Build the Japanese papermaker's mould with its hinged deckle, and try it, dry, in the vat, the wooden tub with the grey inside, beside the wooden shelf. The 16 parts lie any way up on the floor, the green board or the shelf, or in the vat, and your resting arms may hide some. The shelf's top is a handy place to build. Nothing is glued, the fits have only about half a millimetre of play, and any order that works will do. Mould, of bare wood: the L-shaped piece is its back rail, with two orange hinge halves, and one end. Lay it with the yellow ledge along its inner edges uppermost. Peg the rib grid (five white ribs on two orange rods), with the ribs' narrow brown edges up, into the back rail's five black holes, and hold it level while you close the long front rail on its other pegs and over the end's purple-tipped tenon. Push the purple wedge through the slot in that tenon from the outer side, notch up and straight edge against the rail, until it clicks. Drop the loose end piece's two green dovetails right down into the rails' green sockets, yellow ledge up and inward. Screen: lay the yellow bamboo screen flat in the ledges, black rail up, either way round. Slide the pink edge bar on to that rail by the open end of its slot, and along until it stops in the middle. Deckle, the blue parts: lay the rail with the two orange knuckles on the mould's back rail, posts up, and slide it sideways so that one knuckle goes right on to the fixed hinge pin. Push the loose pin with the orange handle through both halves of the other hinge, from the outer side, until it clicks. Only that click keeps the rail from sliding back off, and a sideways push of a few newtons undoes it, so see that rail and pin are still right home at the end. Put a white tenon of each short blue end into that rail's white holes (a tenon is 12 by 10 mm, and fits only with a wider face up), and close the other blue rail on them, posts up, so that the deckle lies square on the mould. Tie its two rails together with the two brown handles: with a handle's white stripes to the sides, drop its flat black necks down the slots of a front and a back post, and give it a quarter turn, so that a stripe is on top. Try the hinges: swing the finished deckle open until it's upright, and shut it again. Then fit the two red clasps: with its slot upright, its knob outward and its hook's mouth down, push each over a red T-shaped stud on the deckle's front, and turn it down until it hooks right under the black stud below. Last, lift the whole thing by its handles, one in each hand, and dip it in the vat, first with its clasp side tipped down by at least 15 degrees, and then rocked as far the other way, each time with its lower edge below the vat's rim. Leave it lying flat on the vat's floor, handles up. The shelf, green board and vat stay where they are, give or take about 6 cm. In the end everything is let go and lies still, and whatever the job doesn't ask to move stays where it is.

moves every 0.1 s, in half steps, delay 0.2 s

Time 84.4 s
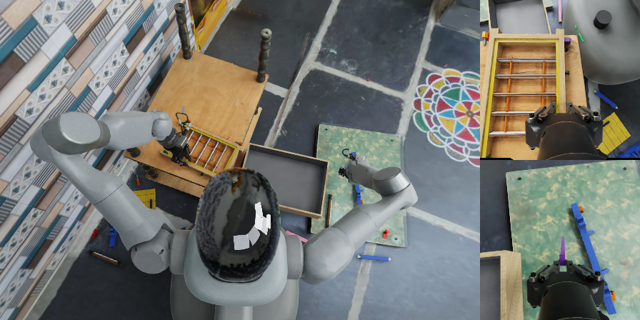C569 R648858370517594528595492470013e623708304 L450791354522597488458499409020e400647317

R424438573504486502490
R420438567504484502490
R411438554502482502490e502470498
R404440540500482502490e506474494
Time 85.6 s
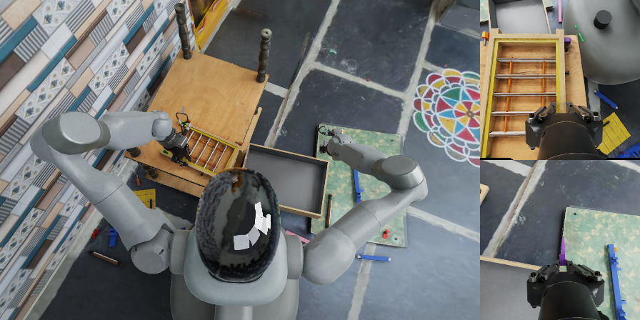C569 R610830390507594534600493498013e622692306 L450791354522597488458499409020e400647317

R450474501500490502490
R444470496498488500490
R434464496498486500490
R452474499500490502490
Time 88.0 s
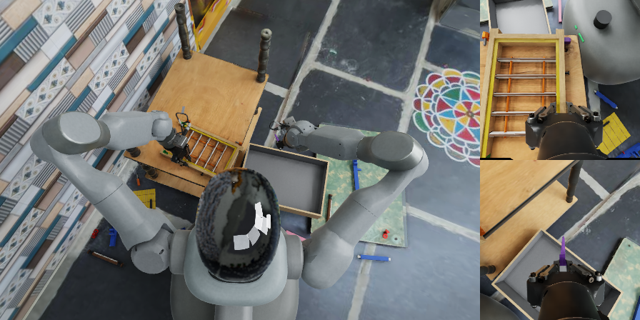C569 R548796381489595529589496545013e604662314 L450791354522597488458499409020e400647317

R461476486502490500490
R453472481500488500490
R437462480502484500490e462460500
R455474487502488500490e460462501
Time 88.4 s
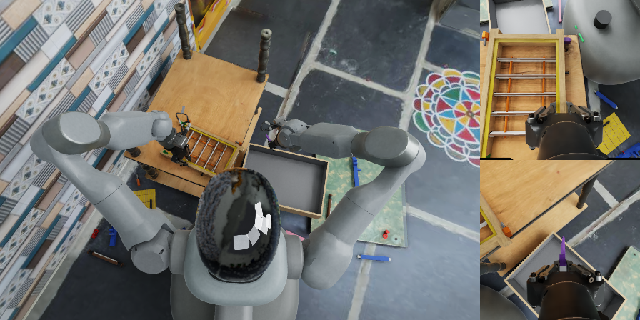C569 R540791379487595529586496551013e599656314 L450791354522597488458499409020e400647317

R459478485502488500490
R455472481502488500490
R438462478502486500490
R457474485502490500490e464468496
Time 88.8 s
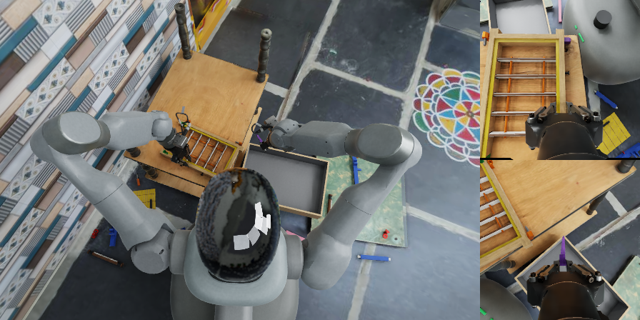C569 R528784375484594529581496559013e592650314 L450791354522597488458499409020e400647317

R457480479502488500490e464470496
R454482467502484498490
R439480460500482498490
R458486475500488498490
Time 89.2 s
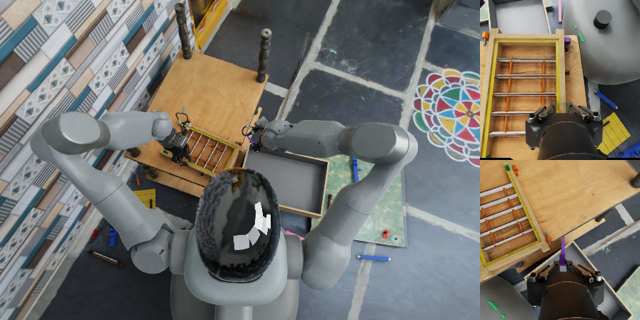C569 R518779371481594528575495566013e586645313 L450791354522597488458499409020e400647317

R466492466500488500490
R467496448498484498490
R460498436496482498490
R471498458498488500490
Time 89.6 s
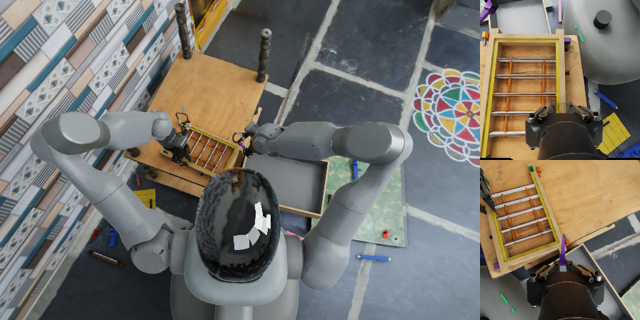C569 R510778363479595525568496573013e583643313 L450791354522597488458499409020e400647317

R479498453498488498490
R478496441498484498490
R475498429496482498490
R485500451498490498490
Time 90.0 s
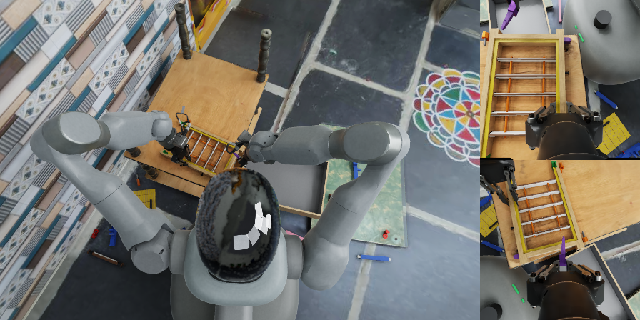C569 R505777353478595521561497580013e580641313 L450791354522597488458499409020e400647317

R489502451498490498490
R490504439496486498490
R489504425496482496490
R493502448498488498490
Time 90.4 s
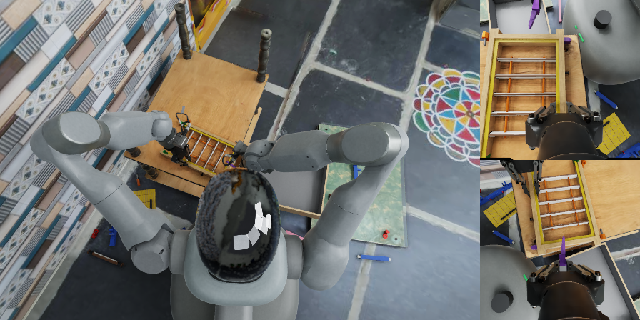C569 R502778341477596516554498584013e579640312 L450791354522597488458499409020e400647317

R499512452496490496490e503510508
R503520450496490496490e503516514
R501522446496490498490
R501516456496492498490
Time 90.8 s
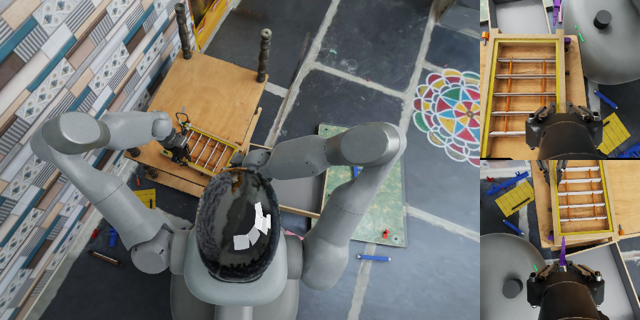C569 R501780330478597511546500589013e578640313 L450791354522597488458499409020e400647317

R502512470498494498490
R501516488
R500522498
R500522500
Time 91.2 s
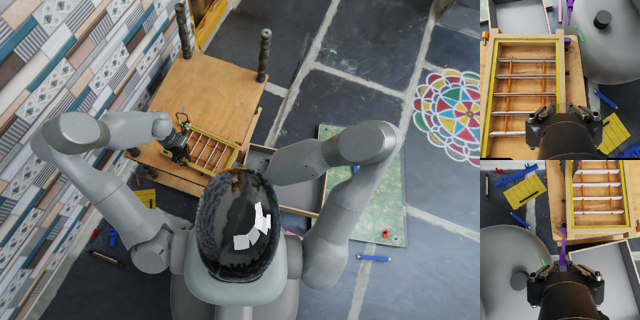C569 R501783324479597509543501590013e577642315 L450791354522597488458499409020e400647317

R500518504e503524520
R500516504e509526517
R498514504498500500490
R498512506
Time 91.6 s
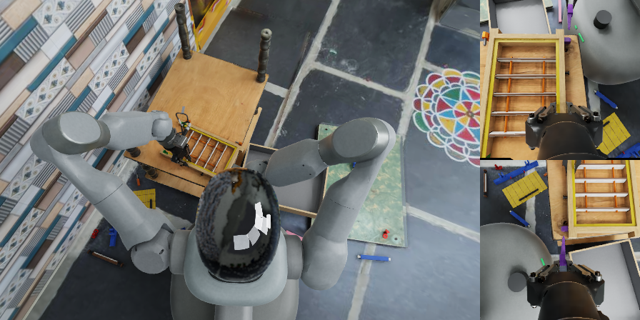C569 R501788324479597509542501591013e576645318 L450791354522597488458499409020e400647317

R498512504
R500508502
R502504502e506510506
Re506508504
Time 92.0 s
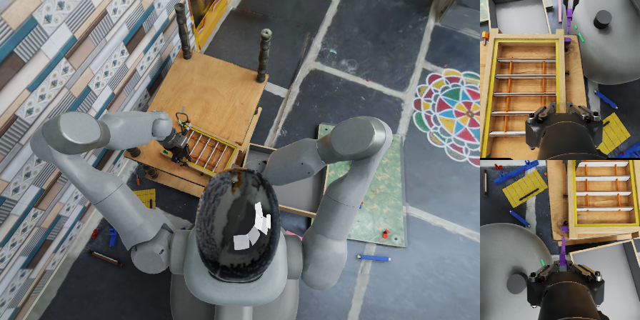C569 R500790324479597508542502591013e576648320 L450791354522597488458499409020e400647317

hold
hold
hold
hold
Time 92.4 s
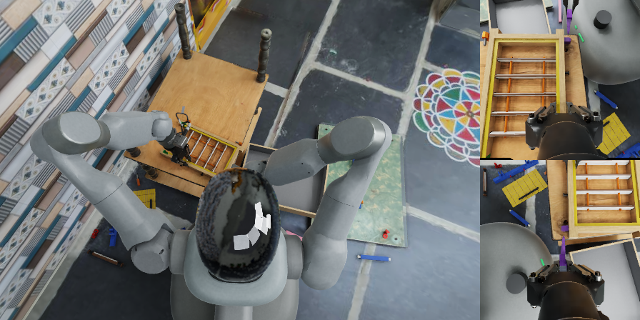C569 R501790324479597508542502591013e576649321 L450791354522597488458499409020e400647317

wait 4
R498500506500500498490
R497502510500498496490
R493504512
R493506510500498496490
R496506506
R496504502
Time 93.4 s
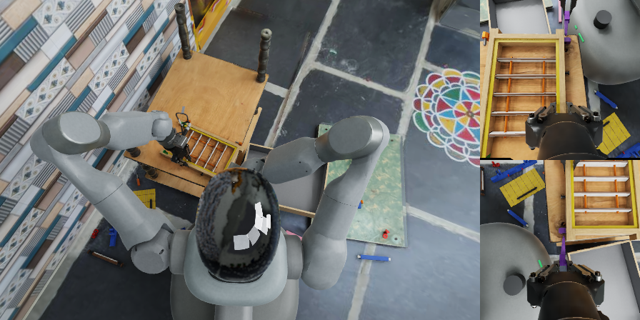C569 R500790327481598508542500591013e575649321 L450791354522597488458499409020e400647317

hold
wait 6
R500506498
R498512498
R500512502
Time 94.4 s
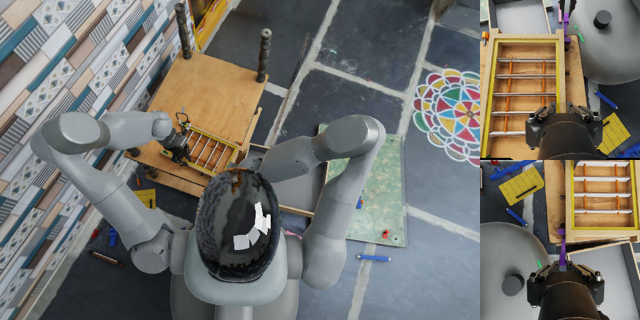C569 R499791327482598508541501591013e573649322 L450791354522597488458499409020e400647317

R502506504
R502502504e506508504
Re506508504
hold
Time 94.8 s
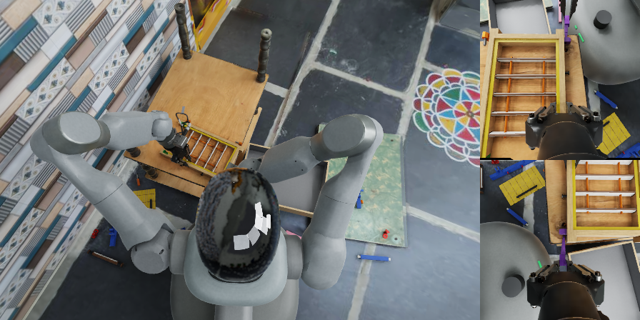C569 R499792327482598507541501591013e573651323 L450791354522597488458499409020e400647317

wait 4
R502500506
R503500508
R502500506
R502500504
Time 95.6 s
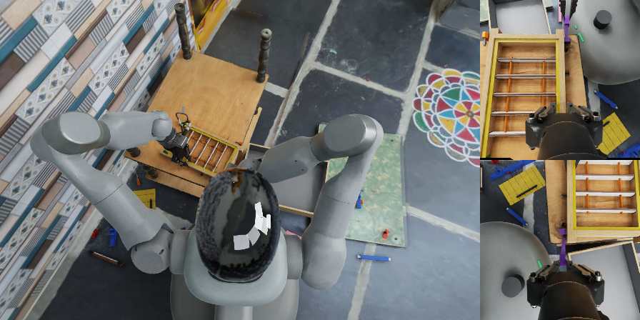C569 R499792327482598508541501591013e573651323 L450791354522597488458499409020e400647317

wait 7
R502498500495502490490
R502494498491502481490
R500494500490500477490
R500494500491498479490
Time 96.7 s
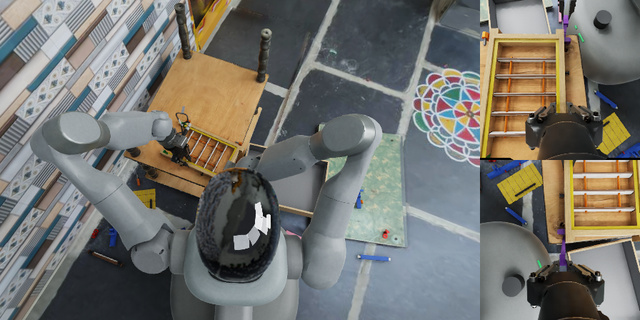C569 R499792327488599504543501590013e570650323 L450791354522597488458499409020e400647317

R500498500495498486490e468500504
hold
R498502500
R496502502
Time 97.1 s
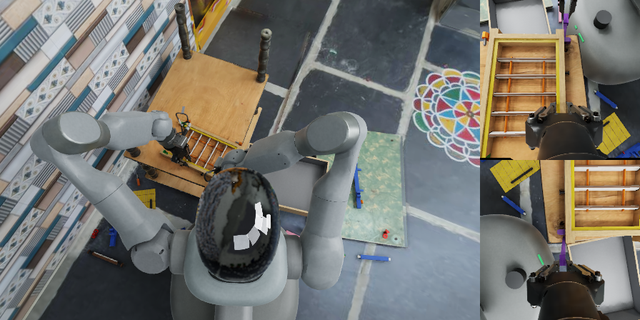C569 R499791327498600500543501590013e563649324 L450791354522597488458499409020e400647317

R494502502
R492502503
R490502505
R490502505
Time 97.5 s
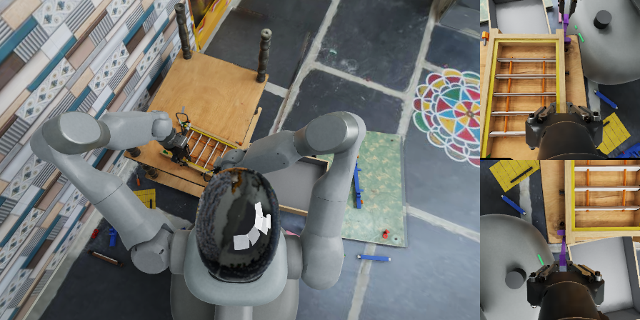C569 R499791327498600500543501590013e562649324 L450791354522597488458499409020e400647317

R488500507
R486500507
R486500507
R500500500500500500490
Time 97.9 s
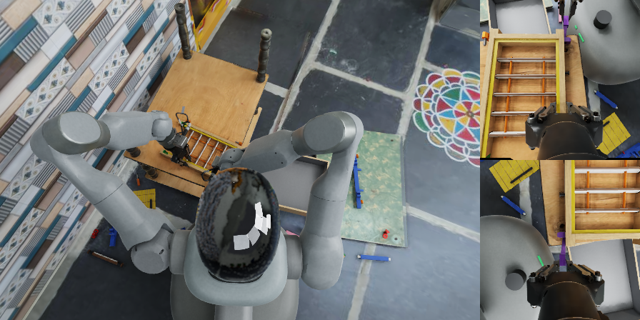C569 R498791328499600499543501590013e561650325 L450791354522597488458499409020e400647317

hold
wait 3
R498498500502498502490
R498498500502498504490
R498498500
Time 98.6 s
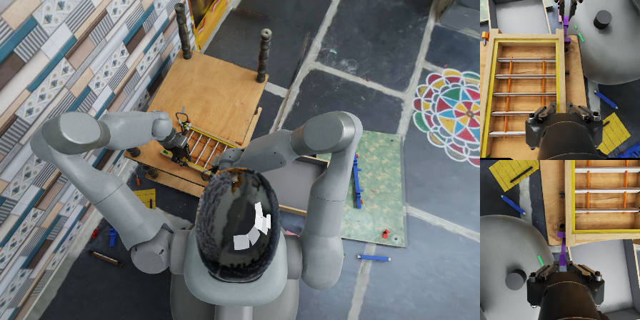C569 R498791328499600500542501591013e561650325 L450791354522597488458499409020e400647317

R496498498
R496500498
R496500498
R496502500
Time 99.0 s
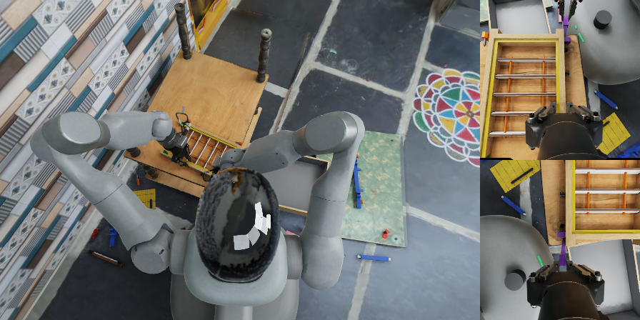C569 R498791328498600500542501591013e562650325 L450791354522597488458499409020e400647317

R496502500
R498500502
R500500504
R498498504
R498496502
R498496502
R496496500
R496496498
R496498498
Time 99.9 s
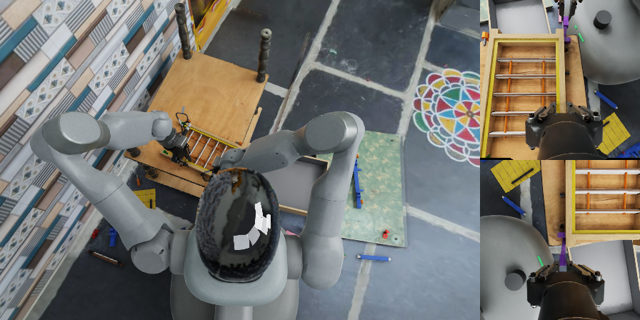C569 R498791328498600500542501591013e562650325 L450791354522597488458499409020e400647317

R496498500
R496500502
R496500502
R496500502
R496500502
R496500502
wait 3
R498498500502498504490
R498498500502498506490
R492496503
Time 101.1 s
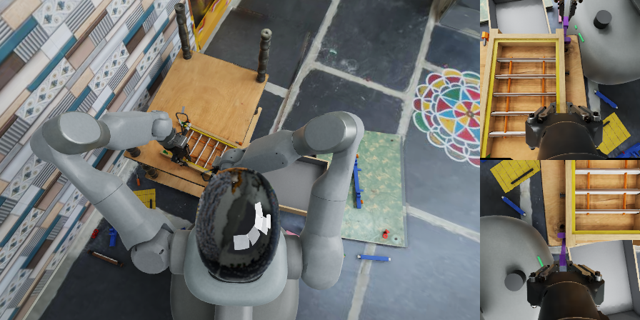C569 R498791328497600500541501591013e562650325 L450791354522597488458499409020e400647317

R486498505
R486498505
R486498505
R490498505
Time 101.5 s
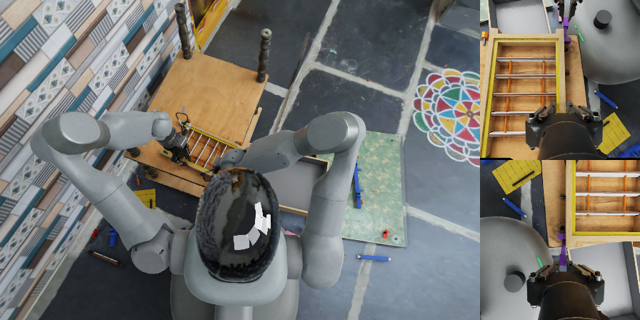C569 R497791329496600501541501591013e563650325 L449791354522597488458499409020e400647317

R488498505
R488498507
R488498507
R488498507
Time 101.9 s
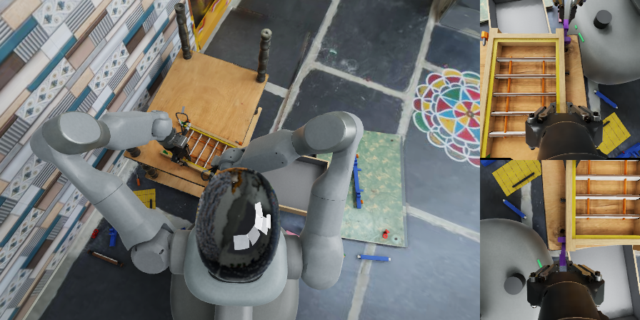C569 R495791330496600501541501591013e561651325 L449791354522597488458499409020e400647317

R492498505
R494498502
R496498502
R496498502
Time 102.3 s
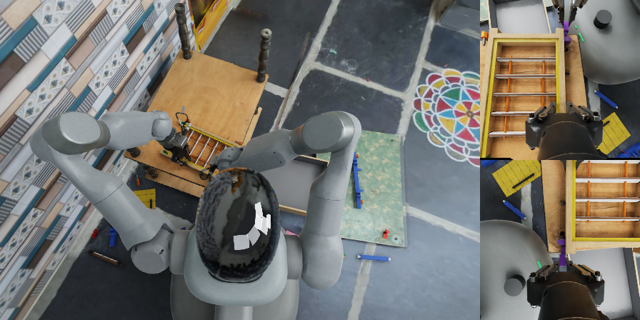C569 R494791330496600501541501591013e561651326 L449791354522597488458499409020e400647317

R496498502
R496498502
R496498502
R496498502
R494498502
R494498502
R492498505
R492498505
R492498505
R492498505
R492498505
R492498505
R492498505
R492498505
R492498505
R492498505
R500498500
R510496495
R518496493
R523496490
R519498491
R521500489 L494502500
R523500488498500496490 L494502500
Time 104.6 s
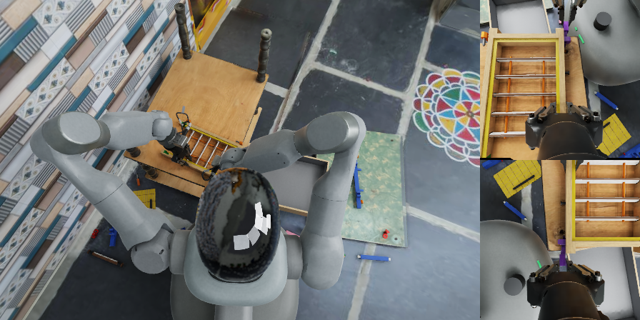C569 R496790329494600501541501591013e563650325 L450791354523596488458499409020e400647317

R525500488 L492504501
R521498487502500504490 L492502501
R521494485505500512490 L492502501
R519494485503500508490 L492504501
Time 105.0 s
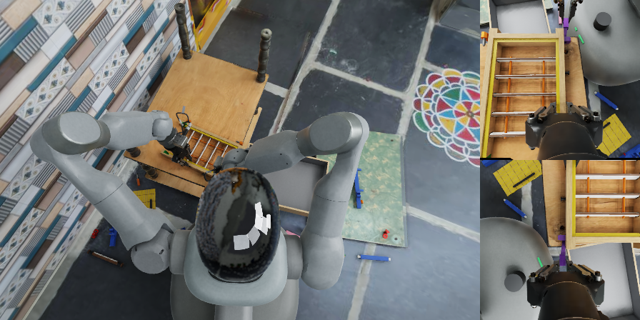C569 R498790328493600503541501591013e566650324 L451791354523596488458499409020e400647317

R515498487e507490492 L492504501
R510502493e494492496 L492504501
R508502495 L492504501
R508502495 L492504501
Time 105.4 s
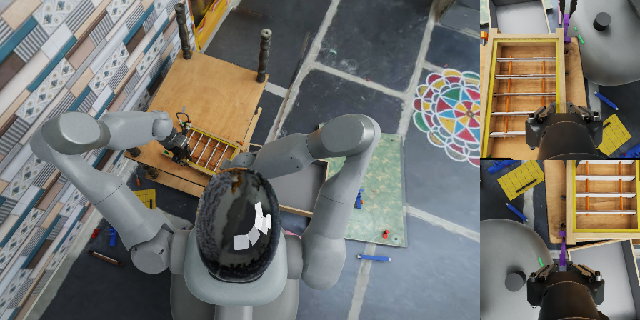C569 R499789327488599504541501591013e571649322 L451791354523596488458499409020e400647317

R508502495 L492502501
R508502495 L492502501
R508502495 L492504501
R506502496 L492502501
R506502496 L498500502
R504502498 L498498504
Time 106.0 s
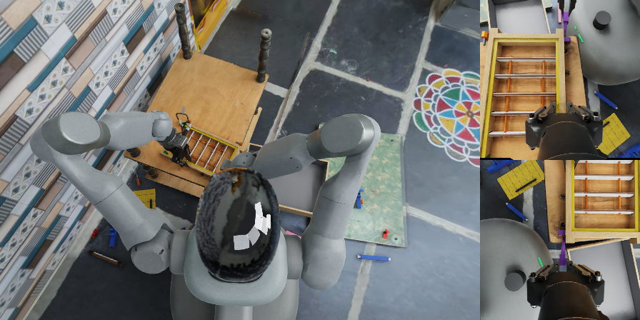C569 R499789327489599504541501591013e570648322 L450791354523597488458498409020e400647317

R504502498 L498498504
R504502498 L500498504
R504502498 L500498504
R502502498 L498498504
L498498504
L500498504
L500498504
L498498504
L498498504
L500498504
L500498504
L498498504
L498498504
L500498504
R500502500500500504490 L500498504
R500506498503500508490 L498498504
R500506496503502510490 L498498504
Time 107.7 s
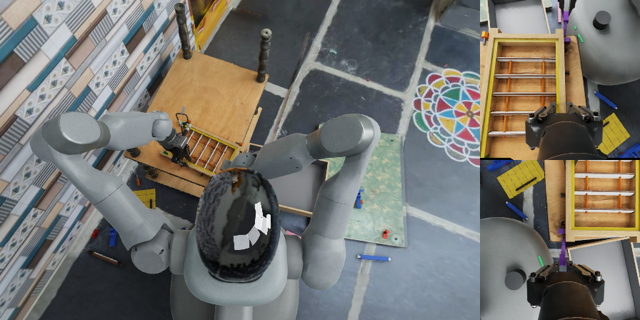C569 R500789327488599504540501592013e571649322 L450791353523597488458498409020e400647317

R500506496503502510490 L500498504
R502504500502502506490 L500498504
L498498504
L498498504
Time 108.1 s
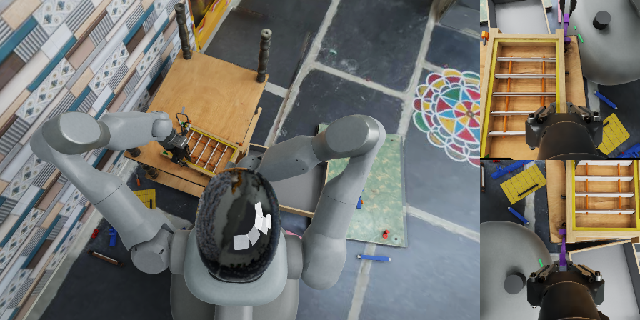C569 R499791326483598506541502591013e574650322 L450791353523597488458498409020e400647317

L500498504
L500498504
L498498504
L498498504
L500498504
L500498504
L498498504
L498498504
L500498504
L500498504
L498498504
L498498504
L500498504
L500498504
L498498504
L498498504
L500498504
L500498504
L498498504
L498498504
L500498504
L500498504
R498498500502500502490 L498498504
R496498502502500504490 L498498504
L500498504
R496500500 L500498504
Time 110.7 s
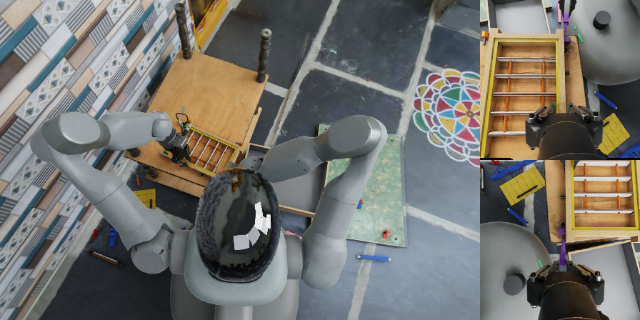C569 R499791327481598507541501591013e575651322 L450791353523597488458498409020e400647317

R492500501 L498498504
R490500503 L498498504
R488500503 L500498504
R488500503 L500498504
